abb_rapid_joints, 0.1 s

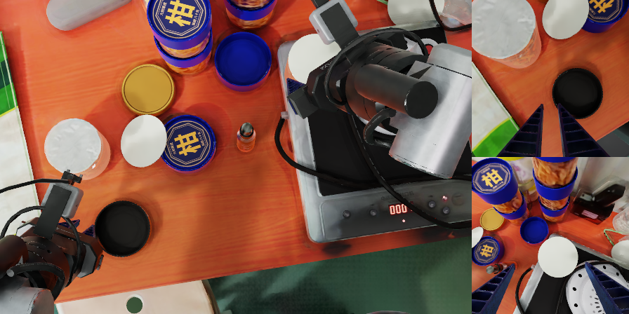R joints -38 -60 31 -125 -47 76 -50, 435 -180 202, 56 21 -80, 34 -94 0, 103. L joints 5 27 -2 -127 34 83 106, 310 218 67, 39 -26 -88, -56 -83 0, 22. Camera 194 5 1026, 17 -4 -99, -25 -97 0
T_ROB_R: MoveAbsJ [-38.3,-60.2,30.8,-125.4,-46.7,75.7,-50.2], vmax, fine, tool0;
T_ROB_R: g_MoveTo 102.7;
T_ROB_L: MoveAbsJ [5.1,27.0,-1.9,-127.2,34.0,83.1,106.1], vmax, fine, tool0;
T_ROB_L: g_MoveTo 22.1;

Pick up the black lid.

T_ROB_R: MoveAbsJ [-38.3,-60.2,30.8,-125.4,-46.6,75.6,-50.2], vmax, fine, tool0;
T_ROB_R: g_MoveTo 103.4;
T_ROB_L: MoveAbsJ [5.0,26.8,-2.1,-126.9,33.8,82.9,106.2], vmax, fine, tool0;
T_ROB_L: g_MoveTo 21.9;
